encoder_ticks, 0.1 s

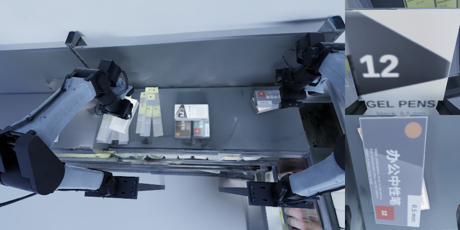R joints -5 101 80 -62 -1 85, 349 -337 105, 12 1 -99, -99 -1 -12, 97. L joints -8 90 67 -67 0 8, 269 271 102, 0 0 -100, -28 -96 0, 57. Camera 11 -2 710, 38 11 -92, 4 -99 -10
1997,3202,2955,1347,2037,3016,97,1952,3078,2814,1289,2048,2135,57

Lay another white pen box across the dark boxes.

1997,3202,2955,1347,2037,3016,98,1771,3085,2840,1254,2049,2198,30
